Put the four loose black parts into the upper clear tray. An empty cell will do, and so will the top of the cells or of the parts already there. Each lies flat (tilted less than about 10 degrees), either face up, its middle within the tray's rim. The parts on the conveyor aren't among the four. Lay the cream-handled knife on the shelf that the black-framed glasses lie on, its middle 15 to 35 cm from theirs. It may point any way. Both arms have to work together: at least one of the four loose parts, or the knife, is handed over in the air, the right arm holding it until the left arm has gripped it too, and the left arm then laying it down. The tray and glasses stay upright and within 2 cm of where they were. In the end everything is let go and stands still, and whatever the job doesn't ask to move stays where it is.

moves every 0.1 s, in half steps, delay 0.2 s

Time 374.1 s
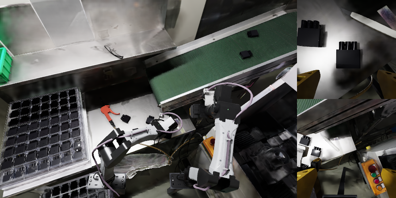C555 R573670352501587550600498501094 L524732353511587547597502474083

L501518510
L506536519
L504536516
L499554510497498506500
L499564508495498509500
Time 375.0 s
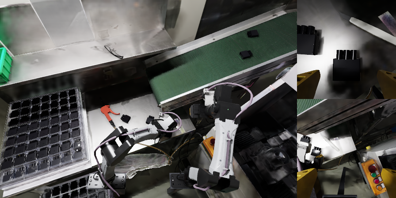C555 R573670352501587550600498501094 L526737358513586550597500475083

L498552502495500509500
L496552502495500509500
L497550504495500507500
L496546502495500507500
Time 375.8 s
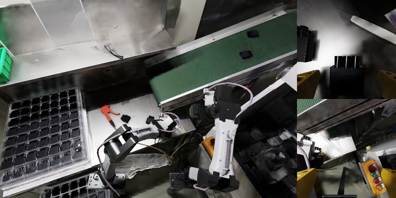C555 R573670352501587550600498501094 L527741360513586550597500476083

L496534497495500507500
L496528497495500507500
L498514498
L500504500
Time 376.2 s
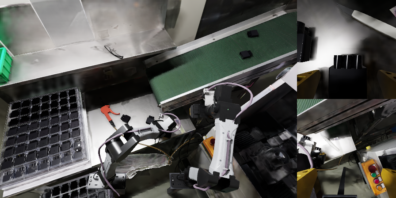C555 R573670352501587550600498501094 L526745359511587548597502476083

hold
hold
L502500500500500500460
L502500500500500500460
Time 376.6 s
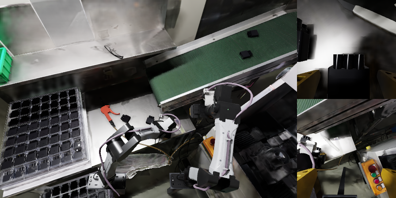C555 R573670352501587550600498501094 L526746359510587548597502476083

L502498500500500500460
L502498500500500500460
L502498500500500500460
L502498502500500500460
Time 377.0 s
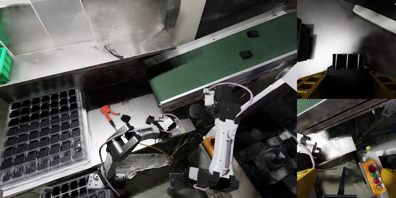C555 R573670352501587550600498501094 L526746359510587548597502475049

L498474488
L495452476
L493414461
L494380452505500493490
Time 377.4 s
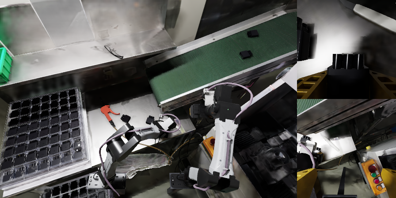C555 R573670352501587550600498501094 L524746358508588546597504475049

L491370461512498486490
L483376474514494482490
L458408487512490486490
L434438488509488491490
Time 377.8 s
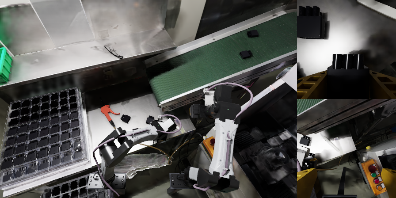C555 R573670352501587550600498501094 L520732350507589544596505474049

L416464491507488495490
L405474496506486497490
L407476498506488497490
L411476495506490497490
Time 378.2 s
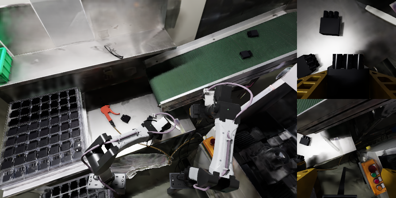C555 R573670352501587550600498501094 L510726348507588546598503480049

L410478493506492497490
L412480493504492498490
L412482491504494498490
L414484491504496498490
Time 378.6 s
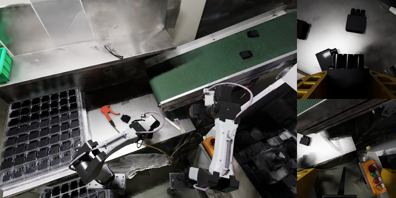C555 R573670352501587550600498501094 L493723348503588548599503488049

L414486489502496498490
L416486489502496498490
L418488488502498498490
L420490488504498498490
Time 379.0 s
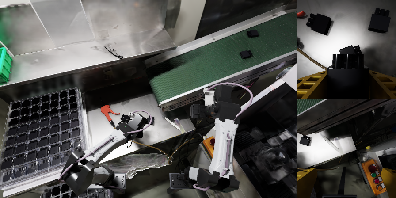C555 R573670352501587550600498501094 L480721348501588548600502494049

L422490488504500499490
L422492488502500500490
L422492488502500500490
L424492488502500498490
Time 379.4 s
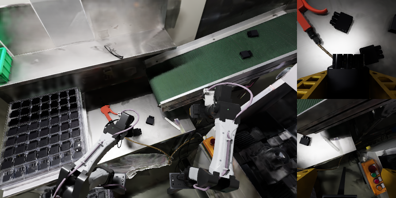C555 R573670352501587550600498501094 L465719348498588548600502500049

L426492487502502498490
L428494487502504498490
L430494487502504500490
L432494486502506500490
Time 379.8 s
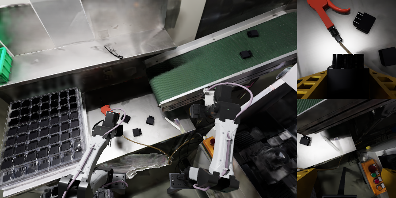C555 R573670352501587550600498501094 L450718347495588548600502507049

L432494488504506498490
L433490492506506497490
L435486494506506499490
L435484498506506499490
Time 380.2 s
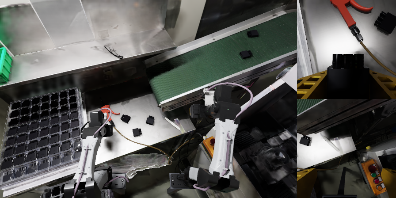C555 R573670352501587550600498501094 L435718345493588546599501512049

L432480505506506499490
L429474509508504501490
L429472509510504501490
L429472509510504501490
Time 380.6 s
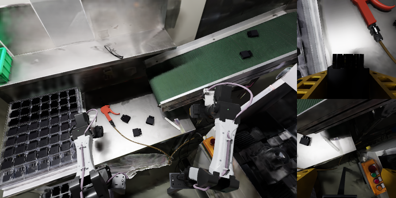C555 R573670352501587550600498501094 L422718343492589544599500517049

L427472509510504501490
L427472511510504503490
L427472509510504503490
L425472510510502503490
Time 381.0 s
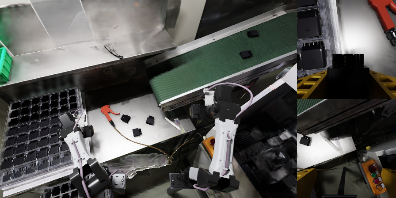C555 R573670352501587550600498501094 L408717343491589544598499521049

L423472510508500503490
L423474510508500503490
L423474510508500503490
L420474508508500503490
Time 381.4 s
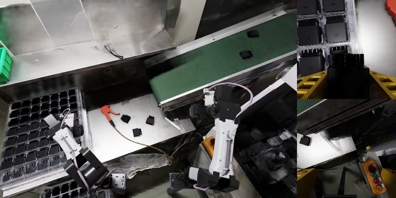C555 R573670352501587550600498501094 L395716343490589544597499525049

L420472508508498503490
L420472508509498505490
L420474508509498505490
L418478508508498503490
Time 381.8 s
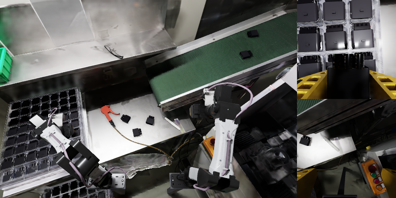C555 R573670352501587550600498501094 L381715342488589543596499529049

L422490508508498503490
L431498509508498503490
L449498509508500503490
L461502511509500505490
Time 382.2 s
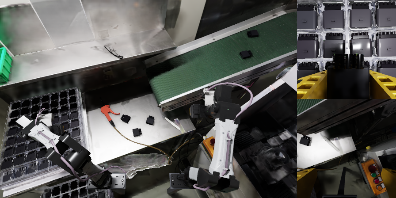C555 R573670352501587550600498501094 L368716342487589543595498533049

L472504514509502507490
L477508513509502507490
L483510510508502503490
L491510505506500501490
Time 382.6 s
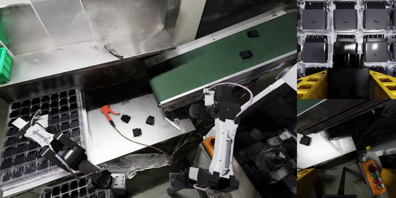C555 R573670352501587550600498501094 L363719342485589543594500533049

L497514504506502499490
L501514504506502499490
L504520503
L506524503
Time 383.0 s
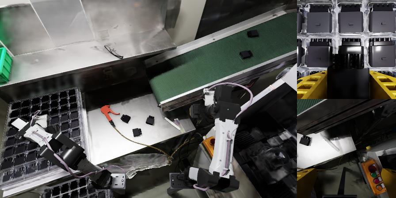C555 R573670352501587550600498501094 L360721343484588544594501534049

L506520503
L508514503
L506508503
L506506503
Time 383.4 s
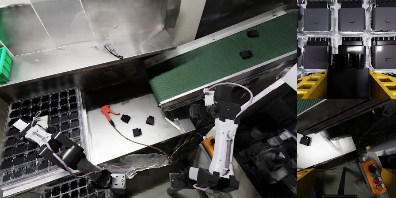C555 R573670352501587550600498501094 L361723343484588544594500534049

L506506503
L506504503
L504502503
hold
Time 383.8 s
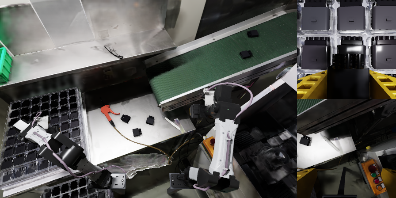C555 R573670352501587550600498501094 L361724343485588545594499533049

hold
hold
hold
hold
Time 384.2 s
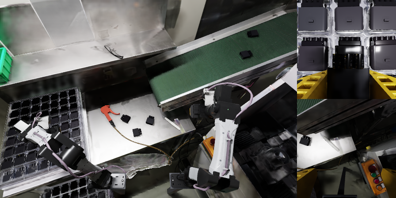C555 R573670352501587550600498501094 L361724343486588546594498533049

hold
L500498498500500502530
L500498498500500502530
L500496498500500502524
L500494500
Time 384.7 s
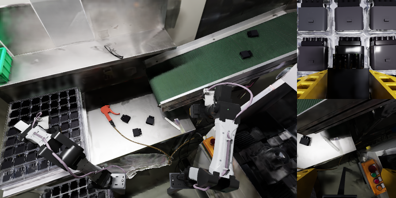C555 R573670352501587550600498501094 L361724343485587546594498533077

L500494500
L500494500
L500494500
L502468498
L501442494
L505412493
L498386500505500509500
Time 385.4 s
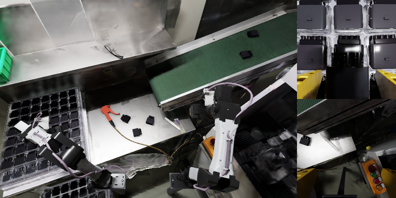C555 R573670352501587550600498501094 L364724342489589545594496533077

L521402509505504511505
L544432517505508511505
L567468520503510506500
L586496523500512500500
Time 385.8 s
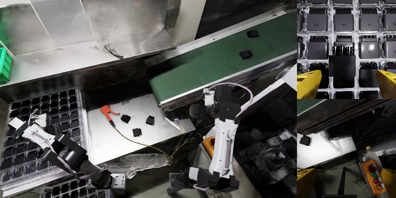C555 R573670352501587550600498501094 L366710341485587547595499532082

L587512521498510498500
L583514520498508498500
L583510518498506500500
L581510518498506500500
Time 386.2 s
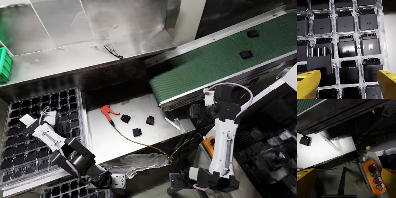C555 R573670352501587550600498501094 L380711345489587548597499523082

L581510516498504500500
L579512516496504501500
L579514516496504501500
L578514514496502501500
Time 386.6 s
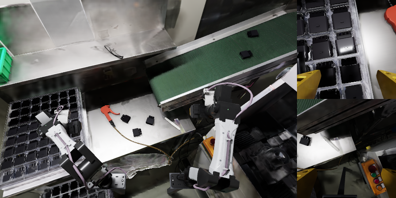C555 R573670352501587550600498501094 L395712348493587549599499516082

L578514512496502499500
L576514512496502501500
L574514515498500500500
L576516514496500501500
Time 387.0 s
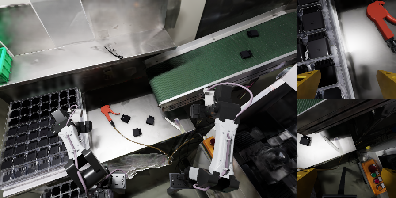C555 R573670352501587550600498501094 L409714351496587550600499509082

L574516513496500501500
L572516513496500501500
L572516513496498501500
L572514513496498501500
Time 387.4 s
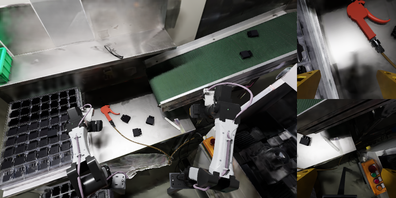C555 R573670352501587550600498501094 L423717354500587550600499502082

L572514513496498502500
L570514513498498502500
L570516513498498502500
L570516511496498502500
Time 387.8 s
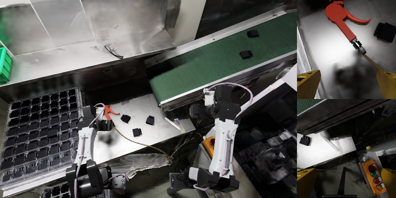C555 R573670352501587550600498501094 L438719357503587550600499495082

L570516513496498502500
L568520515496496502500
L568526515494496503500
L568530514493496505500
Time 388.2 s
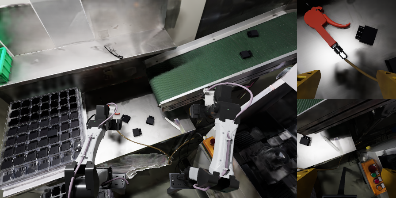C555 R573670352501587550600498501094 L451719359507586551599499489082

L568528515495498505500
L569522519497498504500
L570518523499498504500
L574512529501498504500
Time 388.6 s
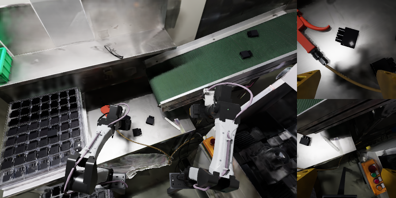C555 R573670352501587550600498501094 L465724361509587548599499483082

L575504535502498504500
L577500537504500503500
L577500537504500503500
L579502536504500503500
